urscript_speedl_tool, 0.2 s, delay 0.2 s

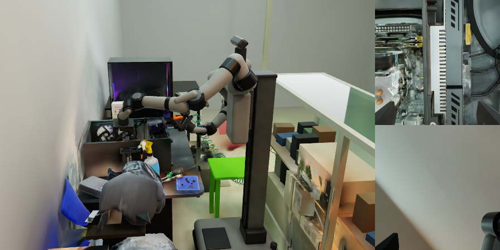R -71 618 1866, -73 -68 -8, -51 61 -61, 64. L -327 683 1708, -8 93 36, 99 3 14, 58. Camera 863, 0 34 94, 100 0 0

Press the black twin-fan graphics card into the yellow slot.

speedl(in_tool([0.000, 0.000, 0.000, 0.00, 0.00, 0.00]), a=5) # right
rq_move(73) # right
speedl(in_tool([0.008, -0.001, -0.017, 0.02, 0.03, 0.00]), a=5) # left
rq_move(86) # left
